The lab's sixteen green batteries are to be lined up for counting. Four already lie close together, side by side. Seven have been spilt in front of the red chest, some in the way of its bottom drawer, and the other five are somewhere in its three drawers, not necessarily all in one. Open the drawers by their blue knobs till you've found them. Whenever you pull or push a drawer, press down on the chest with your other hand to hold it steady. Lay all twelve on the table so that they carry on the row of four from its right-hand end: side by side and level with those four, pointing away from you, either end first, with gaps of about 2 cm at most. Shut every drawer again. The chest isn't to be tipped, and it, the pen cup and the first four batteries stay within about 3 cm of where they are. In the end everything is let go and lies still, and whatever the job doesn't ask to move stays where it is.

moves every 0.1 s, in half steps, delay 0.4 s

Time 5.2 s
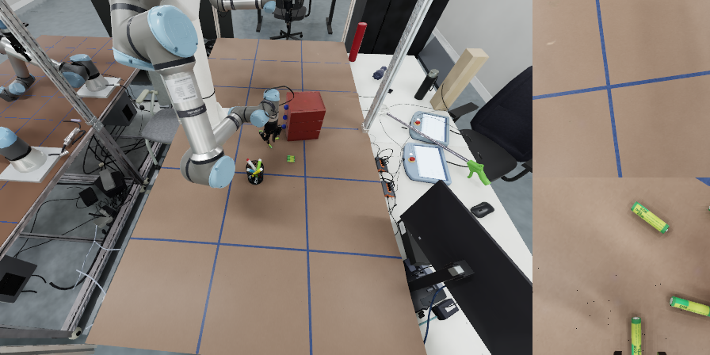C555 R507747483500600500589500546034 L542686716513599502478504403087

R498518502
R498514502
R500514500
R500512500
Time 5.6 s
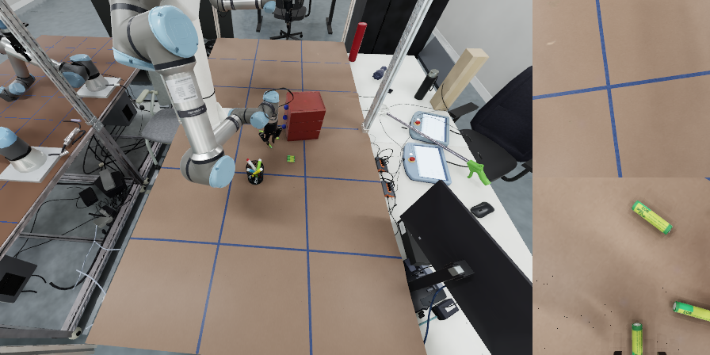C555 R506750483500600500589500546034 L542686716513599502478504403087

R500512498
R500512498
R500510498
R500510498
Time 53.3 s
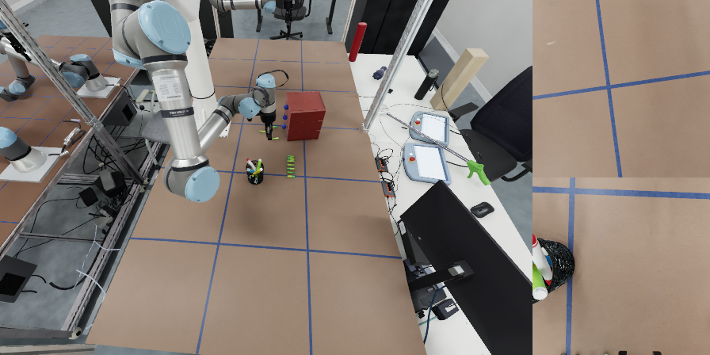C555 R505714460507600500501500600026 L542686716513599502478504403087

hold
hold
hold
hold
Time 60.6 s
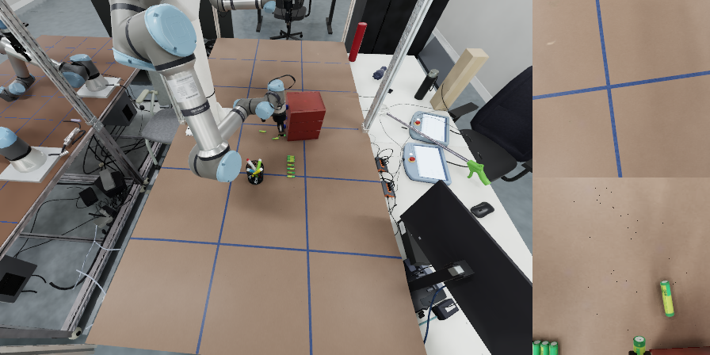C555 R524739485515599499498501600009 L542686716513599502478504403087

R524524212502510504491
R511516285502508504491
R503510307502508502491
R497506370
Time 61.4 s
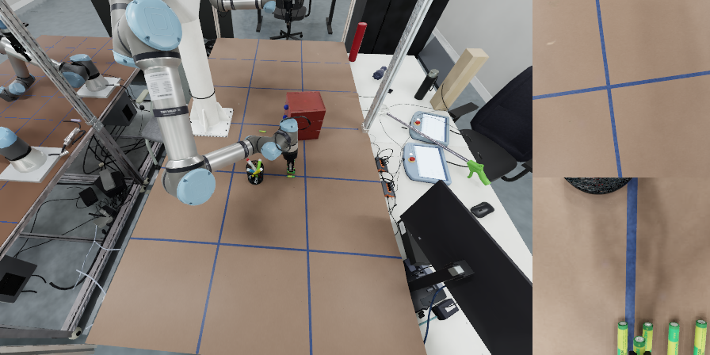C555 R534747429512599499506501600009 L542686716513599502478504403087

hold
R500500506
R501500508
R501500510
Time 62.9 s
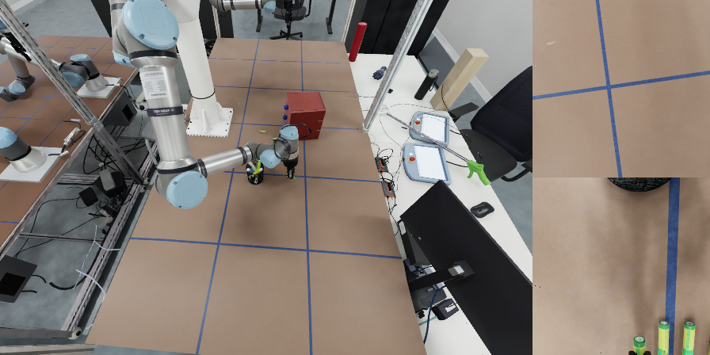C555 R534747420512599499507500600009 L542686716513599502478504403087

R498522504
R498528504
R500532504
R500534502
R500528500
R500522500
R500514500500500500514
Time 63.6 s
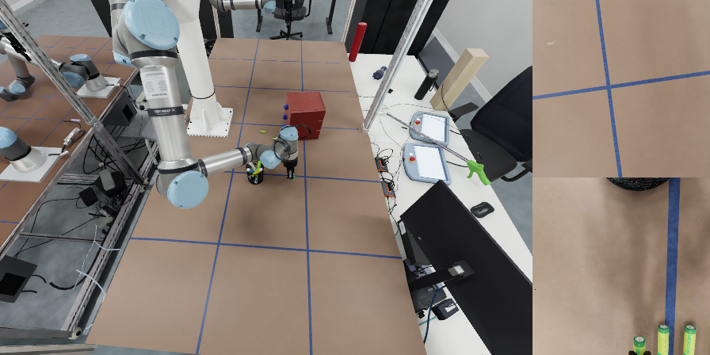C555 R534749421512599499507500600009 L542686716513599502478504403087

R500508500500500500506
R500504500500500500506
R500502500500500500506
R500470500
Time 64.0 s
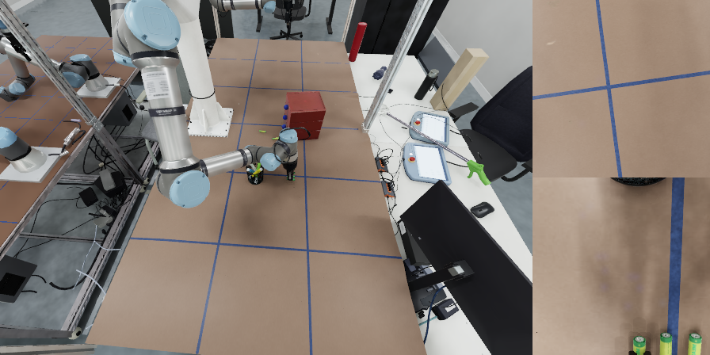C555 R534753421512599499507500600009 L542686716513599502478504403087

R500440502
R492414523
R485398543500502502500
R485418541
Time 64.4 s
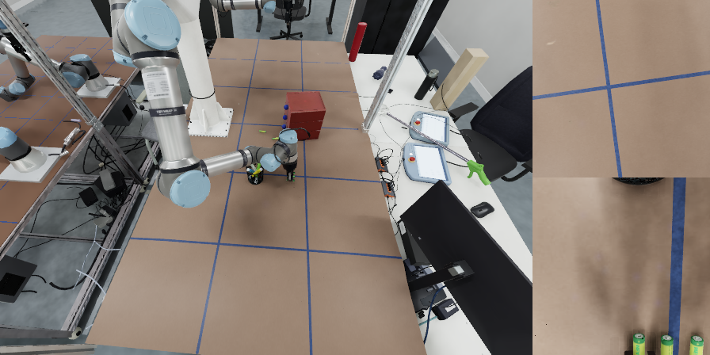C555 R534753421512599499507500600016 L542686716513599502478504403087

R486442531
R493464519
R497480510
R500488504
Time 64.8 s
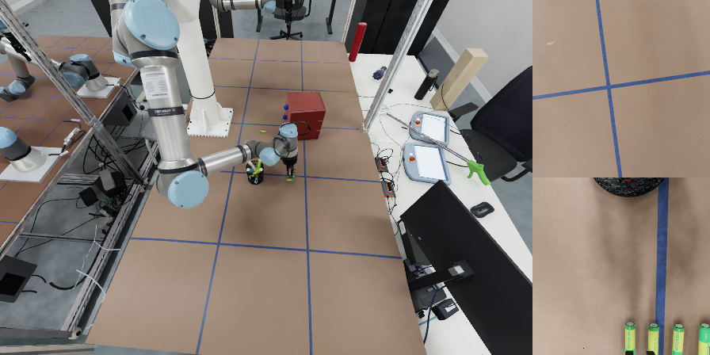C555 R533745424512599499507500600015 L542686716513599502478504403087

R500492502
R502494500
R502496500
R502496500
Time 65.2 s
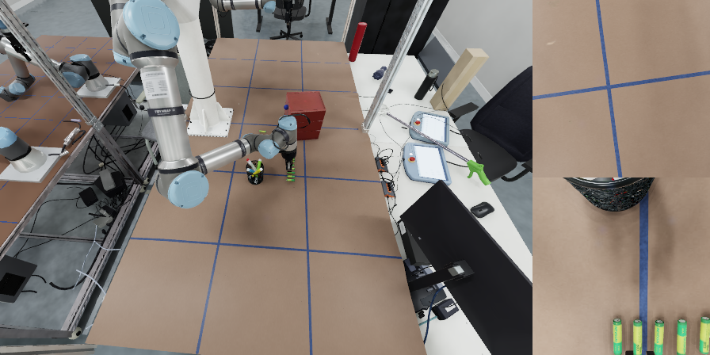C555 R531740427511599499508501600015 L542686716513599502478504403087

R502496498
R502496498
R502496498
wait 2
R497506538500500502500
R479524638500504506500
R443544775501508510500
R443544754501508510500
R450534702501506508500
R407534773501508510500
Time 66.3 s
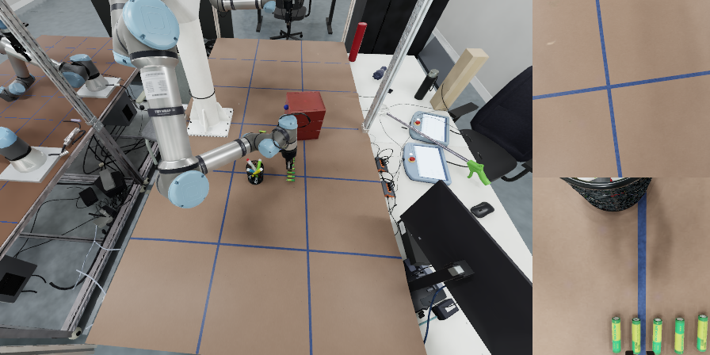C555 R532740428511599499508500600015 L542686716513599502478504403087

R420524712501506508500
R365520804501510512500
R386512738501508510500
R410508679501506508500
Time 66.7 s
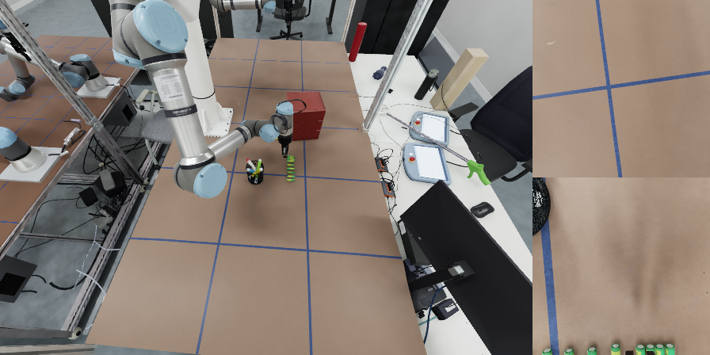C555 R526744456508600499511500599015 L542686716513599502478504403087

R384500702503508508500
R387494686502508506500
R404494651500506506500
R431496603
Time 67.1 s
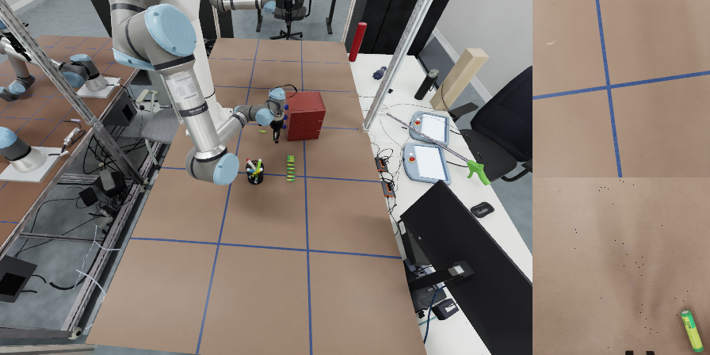C555 R514746487503600499514500599015 L542686716513599502478504403087

R460498559
R478502530
R489502515
R492504507
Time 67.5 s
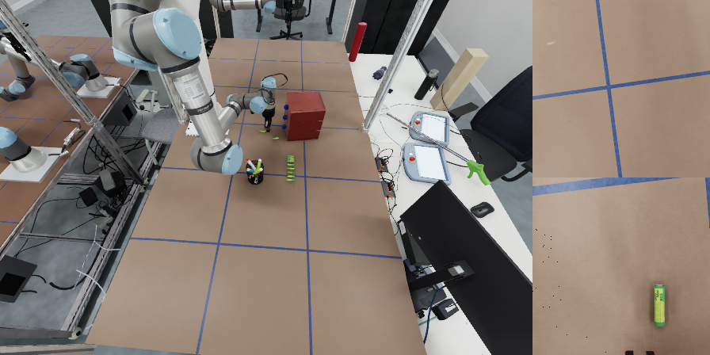C555 R502746508501600500517500599015 L542686716513599502478504403087

R494504502
R496504502
R496504502
R496502502
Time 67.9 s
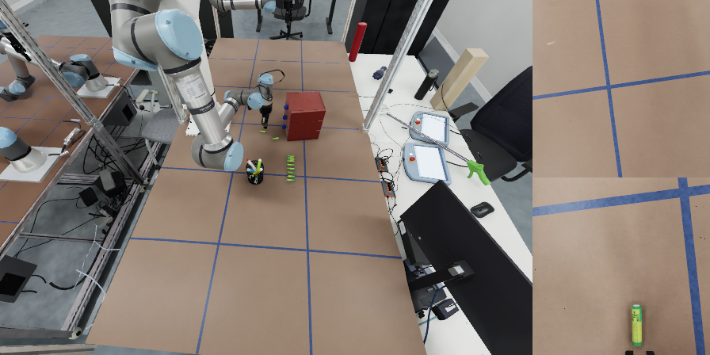C555 R499745513500600500518500598015 L542686716513599502478504403087

R496502502
R496502500
R496502500
R496502502
R496502502
R496502502
R496502502
R496502502
R496502502
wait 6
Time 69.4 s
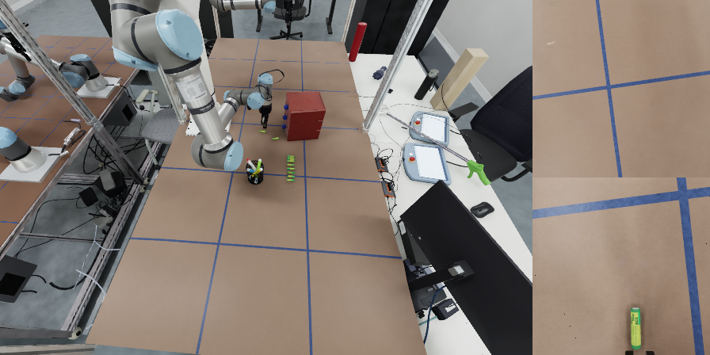C555 R498746513500600500518501598015 L542686716513599502478504403087

R494510500500500500511
R488520501500500500511
R480528503500498500511
R474534502500498500511
R472538502
R478540502
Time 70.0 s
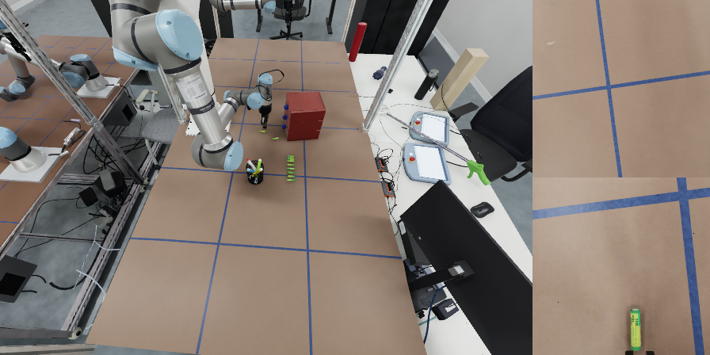C555 R498746513500600500518501598015 L542686716513599502478504403087

R486542499
R492534499
R496526498
R498516498
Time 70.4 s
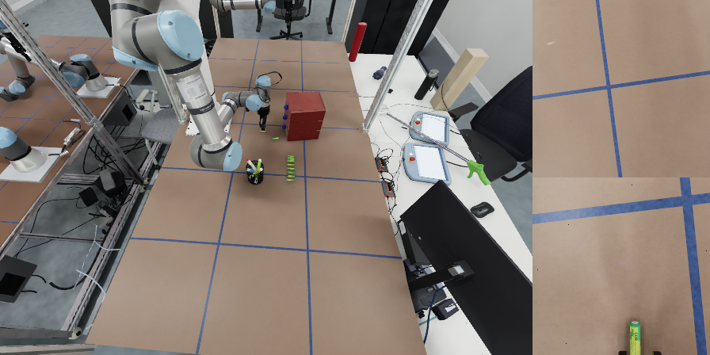C555 R495749514500600500517500599026 L542686716513599502478504403087

R498510498
R498506496
R500504496
R500502496500500500474
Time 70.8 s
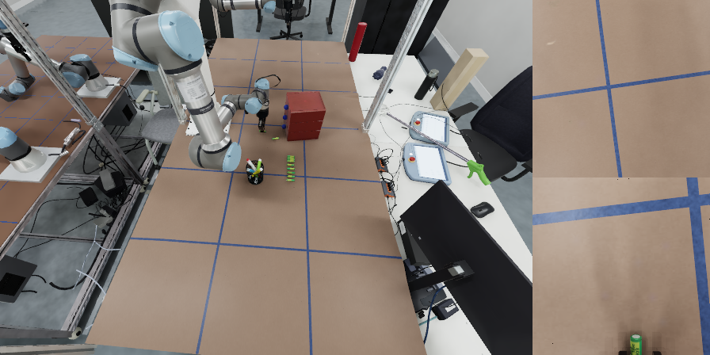C555 R494753514500600500517500599026 L542686716513599502478504403087

R500500498500500500474
R500500498500500500474
hold
R500478498500500500488
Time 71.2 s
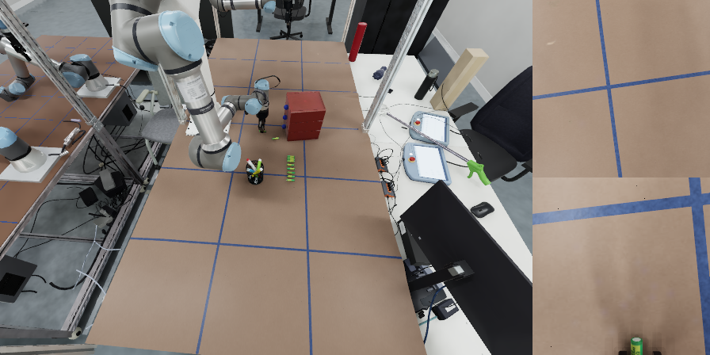C555 R494754514500600500517500599026 L542686716513599502478504403087

R500456496500500500492
R510430473500500500492
R521410450500498500492
R529408428
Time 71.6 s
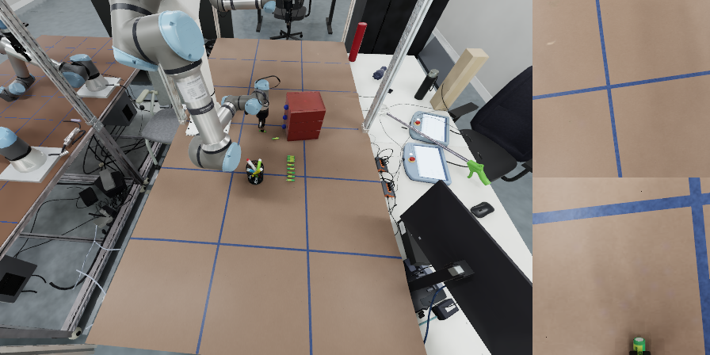C555 R494754514500600500517500599008 L542686716513599502478504403087

R534412415
R527436432
R519458451
R512476471
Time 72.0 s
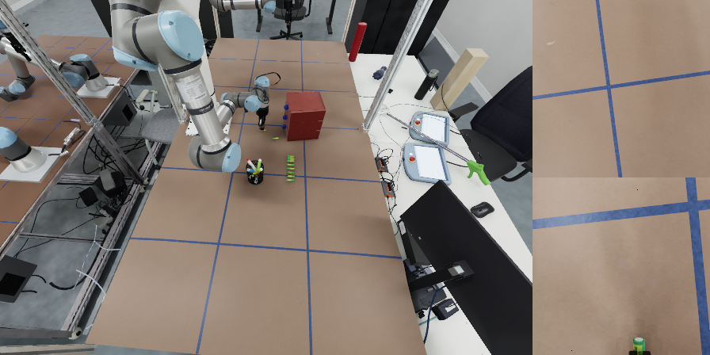C555 R495748512500600500516500599008 L542686716513599502478504403087

R507486483
R503492492
R504494494
R502496496
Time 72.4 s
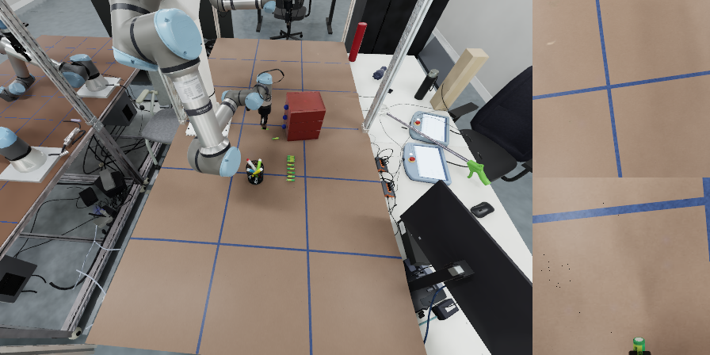C555 R498739504500600500516500599008 L542686716513599502478504403087

R502496496
R502496498
R502498498
R502498498
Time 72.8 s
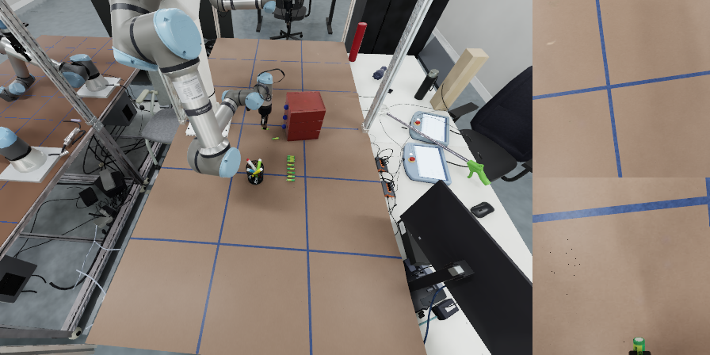C555 R498738503500600500516500599008 L542686716513599502478504403087

R504498498
R504498498
R502498498
R502498498
R502498498
R502498498
R502498498
R502498498
R502498498
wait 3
R524510466500498500492
R584534376498494500492
R653556247496490500492
R640554264496490500492
R607540310498492500492
R622538229498492500492
R591528285500494500492
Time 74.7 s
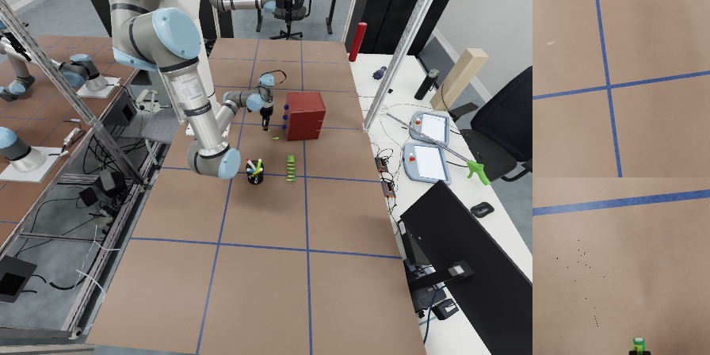C555 R502739497500600500515501599008 L542686716513599502478504403087

R608526182502492500492
R581518246502494500492
R555512308
R547506276502494500492
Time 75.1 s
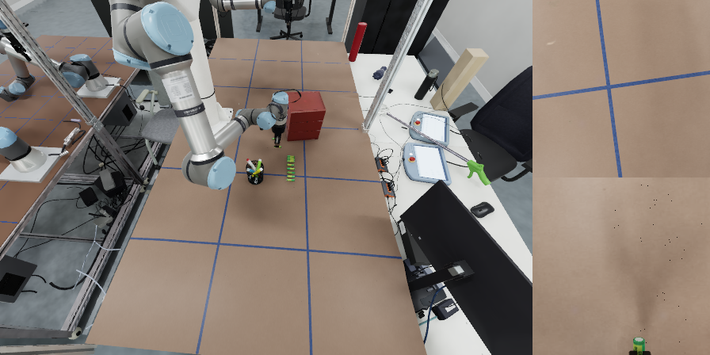C555 R518745469500600498511502599008 L542686716513599502478504403087

R534502289
R526500330
R516500383
R507500433
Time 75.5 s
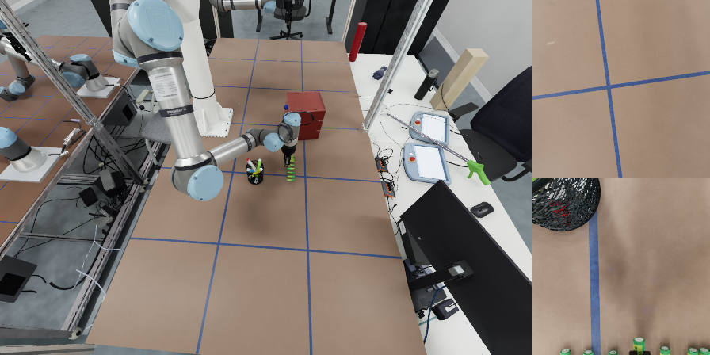C555 R529748438500600499509501600008 L542686716513599502478504403087

R504502468
R501502484
R501502492
hold
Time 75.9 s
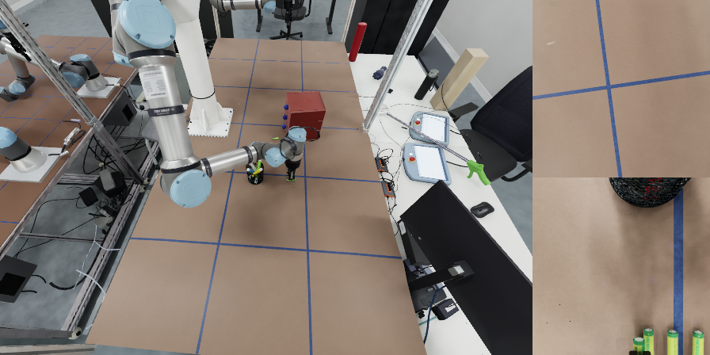C555 R532748417500600499507501600008 L542686716513599502478504403087

hold
hold
hold
R500514504
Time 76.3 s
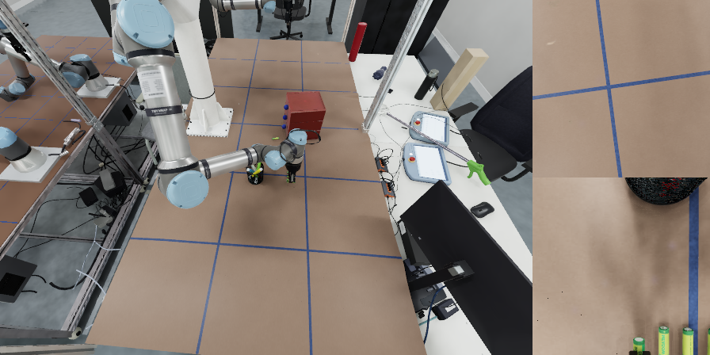C555 R533748414500600499507501600008 L542686716513599502478504403087

R498524506
R499528508
R499534510
R499536508
R498530506
R498522504
R498514504502500500514
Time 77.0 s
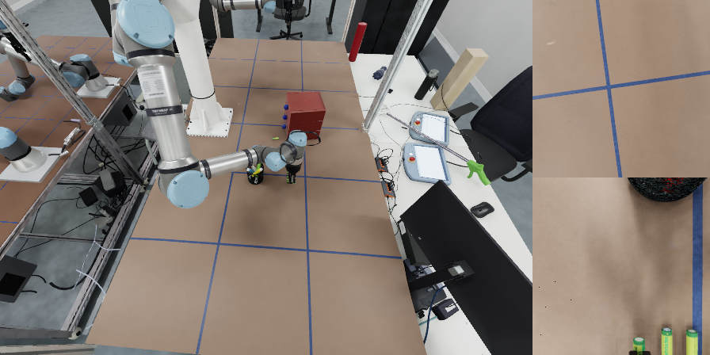C555 R533750414500600499507501600008 L542686716513599502478504403087

R500508504502500500507
R500506504502500500507
R498504504502500500507
R498480504
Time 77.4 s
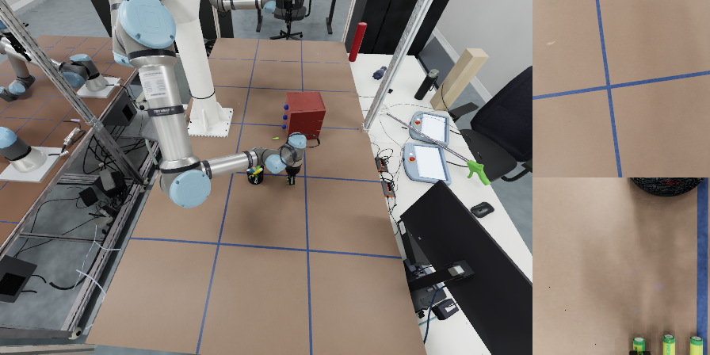C555 R533753414500600499507501600008 L542686716513599502478504403087

R498456504
R496426522500498500500
R493404539500496498500
R487398569500494498500
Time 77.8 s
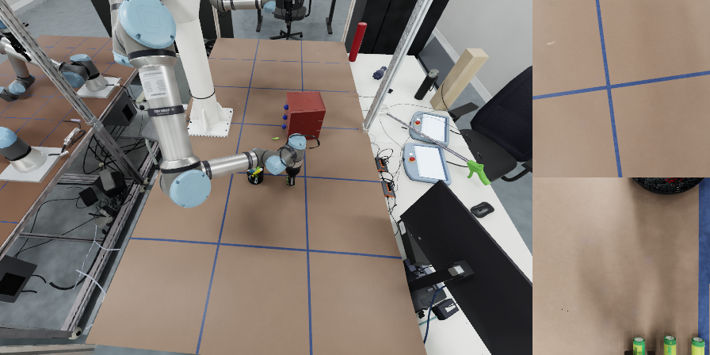C555 R533754414500600500507500600016 L542686716513599502478504403087

R482398593500492496500
R480400612500490496511
R477404626500488496511
R476412624500488496511
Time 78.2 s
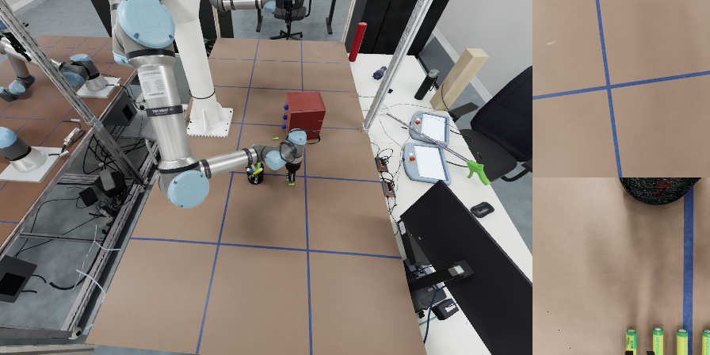C555 R532747417500600500506500600015 L542686716513599502478504403087

R476420618500488496511
R482442585500492498500
R488462557
R492478533
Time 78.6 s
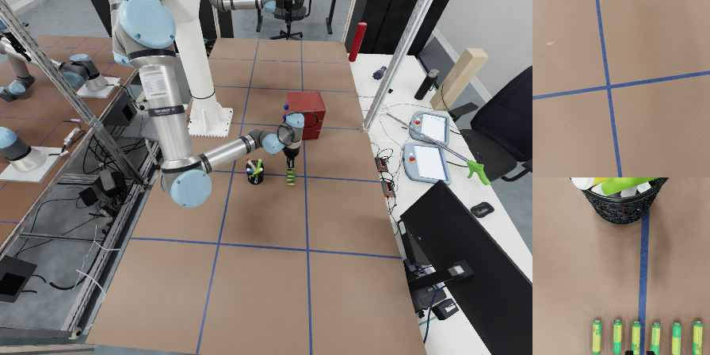C555 R530734429502600500503500600019 L542686716513599502478504403087

R495490518
R497494512
R497498508
R498498506
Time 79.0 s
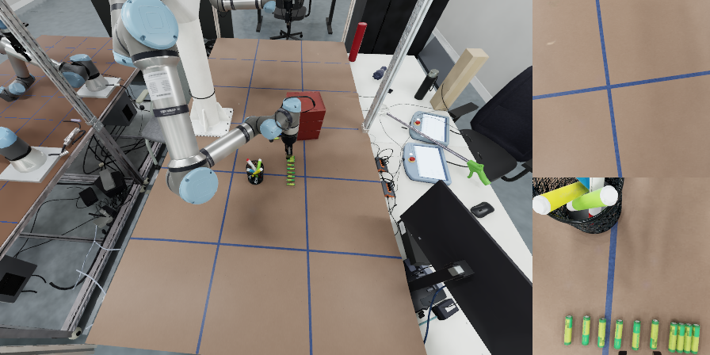C555 R528727440503600500499500600026 L542686716513599502478504403087

R498500506
R498500504
R498500504
R498500504
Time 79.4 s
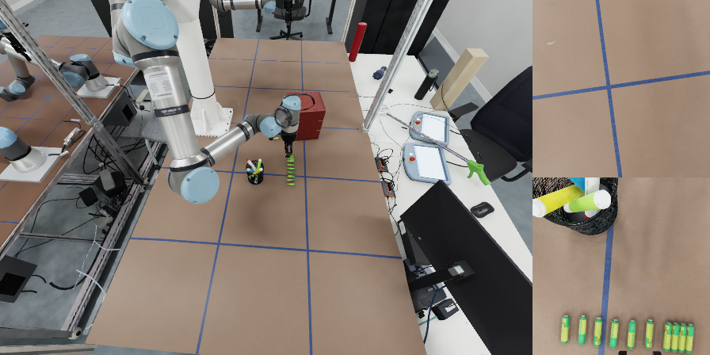C555 R528726441503600500499500600026 L542686716513599502478504403087

R498500504
R498500504
R498500504
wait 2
R500514532500496498500
R498548610498490496500
R485588718498482494500
R484582702498482494500
R459600775499478492500
R463574713500484494500
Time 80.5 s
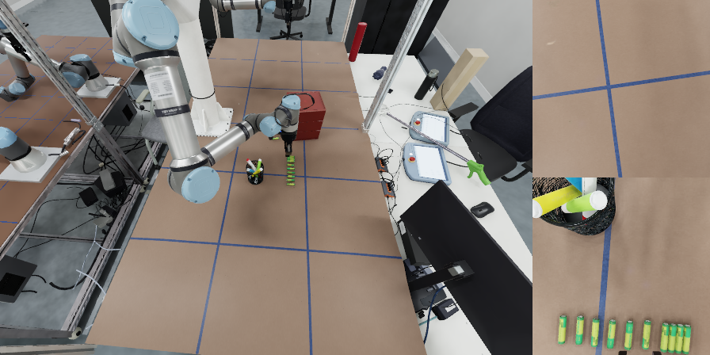C555 R528726443503600500498500600026 L542686716513599502478504403087

R439578749502482494500
R437564721504484494500
R447546668504488496500
R464530611504492496500
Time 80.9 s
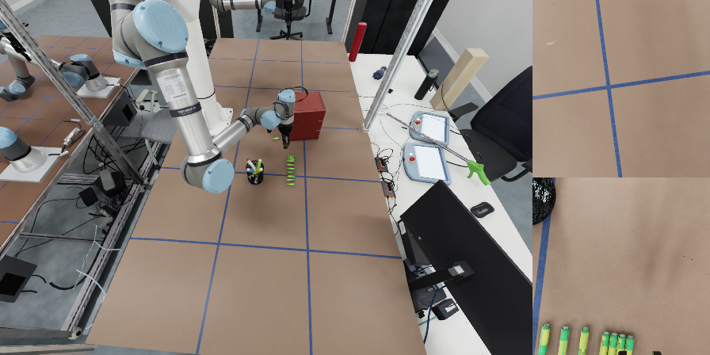C555 R526736468506600499490501600026 L542686716513599502478504403087

R480516560
R490508529
R497504512
R500502504
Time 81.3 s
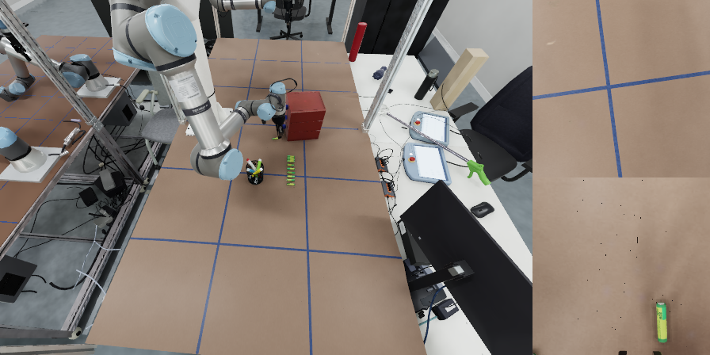C555 R519744494508600501484500599026 L542686716513599502478504403087

R500502502
hold
hold
R496512496
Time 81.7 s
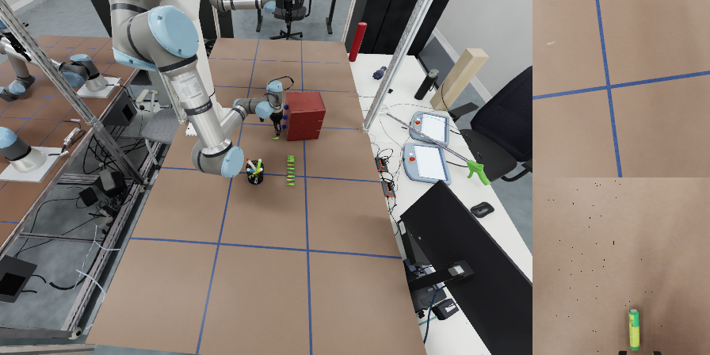C555 R517745499509600502482500598026 L542686716513599502478504403087

R490522495498498500500
R485532493498496500500
R481540489
R483538489500494502500
R487540491
R493540492
R496534494
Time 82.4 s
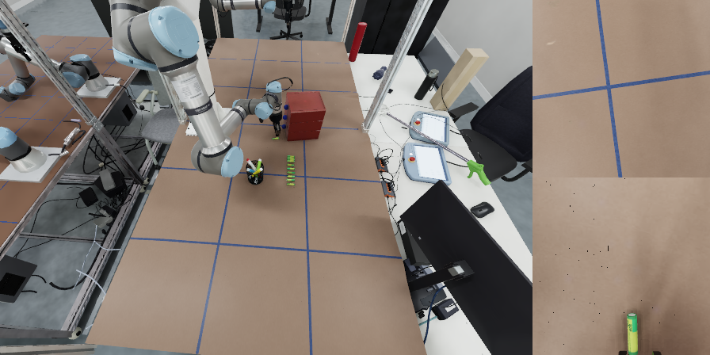C555 R516747500509600502482500598026 L542686716513599502478504403087

R498526496
R500516496
R500510496
R500506496
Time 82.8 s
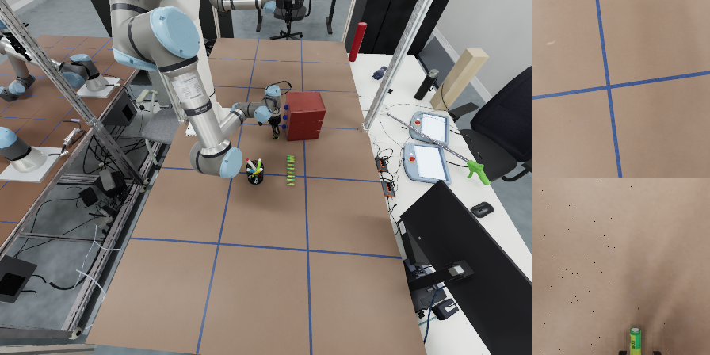C555 R515752499509600502480500598026 L542686716513599502478504403087

R500504498
R500502498498500500474
R500502498498500500474
R500500498500500500474
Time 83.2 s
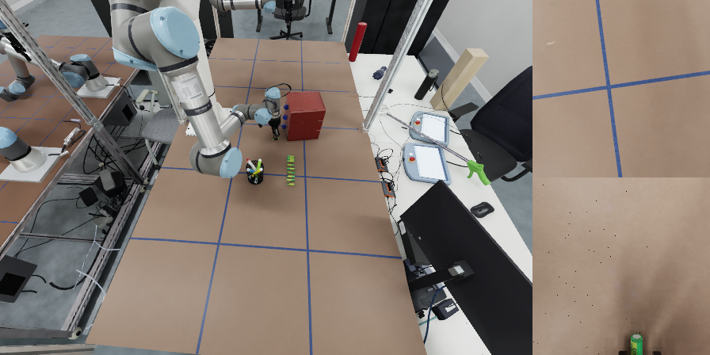C555 R515754499508600502480500598026 L542686716513599502478504403087

hold
R500474498500500500488
R498448496500500500492
R502426472500504500492
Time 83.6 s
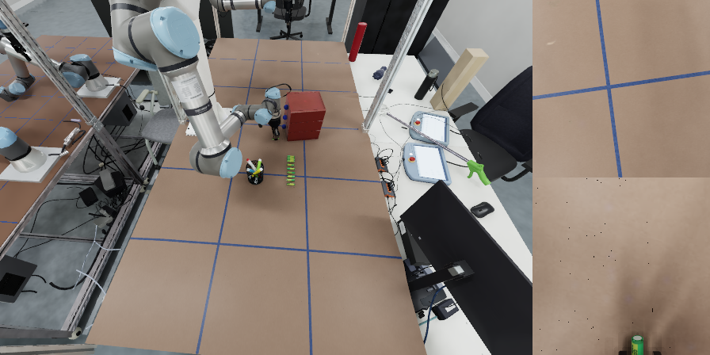C555 R515754498508600502480500598019 L542686716513599502478504403087

R510414447500506500492
R511430449
R509450459
R506470474
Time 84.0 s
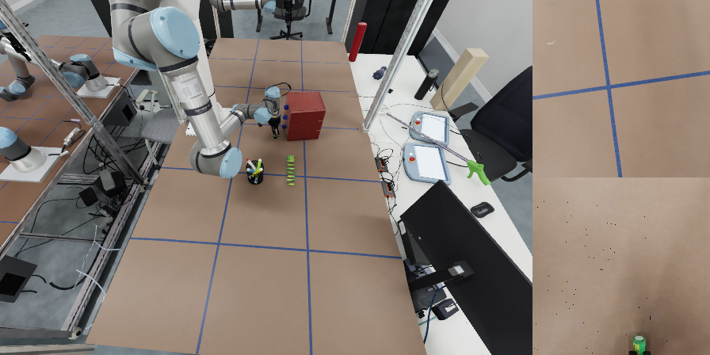C555 R514752499508600502479500598009 L542686716513599502478504403087

R505484486
R503492492
R504496496
hold
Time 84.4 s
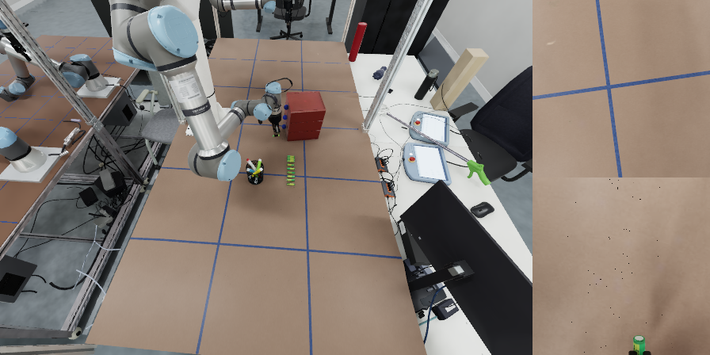C555 R515744494508600502481500598009 L542686716513599502478504403087

hold
hold
hold
R521512452498504500491
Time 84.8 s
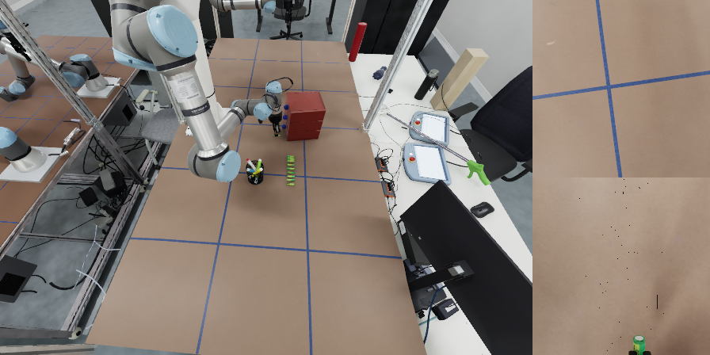C555 R515742492508600502482500598009 L542686716513599502478504403087

R567530333498514500491
R610544172496528500491
R599540194498526500491
R574528258498520500491
R563520187500526500492
R542512259500520500491
R532504183502526500491
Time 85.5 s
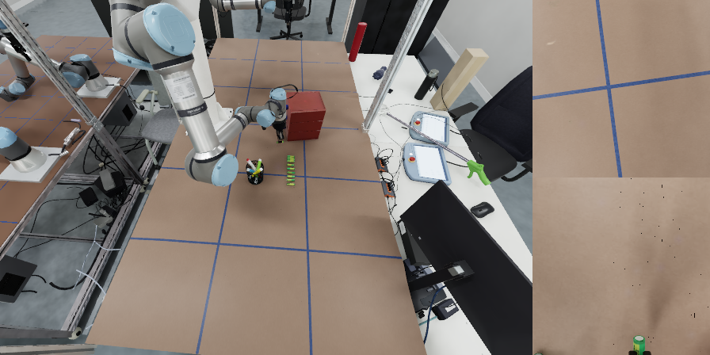C555 R523745475508600500487501599009 L542686716513599502478504403087

R517500254502520500491
R504496271502520498491
R497496344502514498492
R497498400502508500492
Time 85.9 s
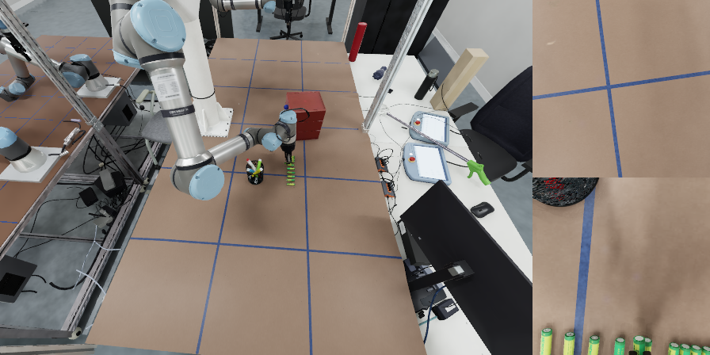C555 R531748441508600499497501600009 L542686716513599502478504403087

R496500444
R498500472
R499500486
R500500494
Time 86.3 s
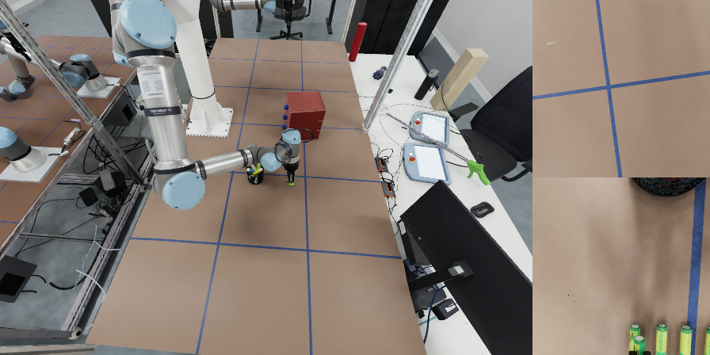C555 R533748413509600499505500600009 L542686716513599502478504403087

hold
hold
hold
hold
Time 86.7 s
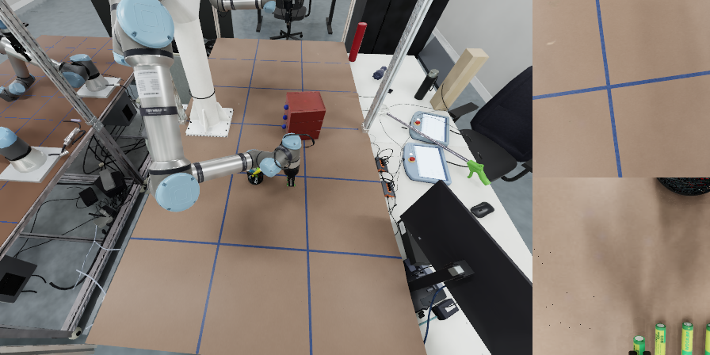C555 R533748408508600500506500600009 L542686716513599502478504403087

R498512500
R498524502
R498528502
R498534502
R498536504
R498530504
R498522504
